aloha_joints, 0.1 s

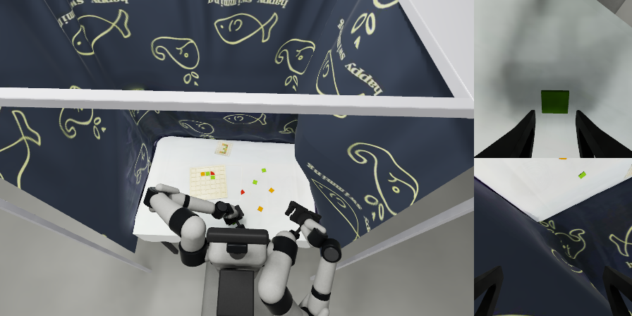R joints -161 162 -125 -141 -47 -69 -69, 195 -261 319, 75 -2 -66, 33 88 35, 89. L joints -60 41 -105 -123 -37 29 -57, 231 33 26, 1 -1 -100, -50 86 -1, 36. Camera -189 -9 1337, 53 2 -85, 3 -100 -1
[-1.045, 0.710, -1.825, -2.142, -0.640, 0.497, -1.001, 0.39, -2.816, 2.834, -2.190, -2.462, -0.829, -1.199, -1.210, 0.99]

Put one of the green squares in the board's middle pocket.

[-1.040, 0.710, -1.825, -2.134, -0.643, 0.491, -0.993, 0.41, -2.816, 2.834, -2.190, -2.462, -0.829, -1.199, -1.210, 0.99]
